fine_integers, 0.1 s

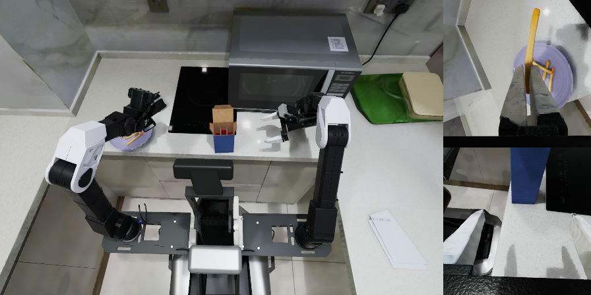R 369 -173 128, -6 94 -35, 100 6 0, 97. L 391 289 188, 71 21 -67, -49 -52 -69, 8. Camera -147 -36 888, 49 3 -87, 4 -100 -2
36945,-17320,12766,-14082,-15053,-9846,9665,39103,28851,18795,-22003,10821,-8066,775

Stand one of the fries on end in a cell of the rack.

36950,-17315,12783,-14089,-15040,-9841,9789,39291,26266,20502,-20703,12512,-7606,64
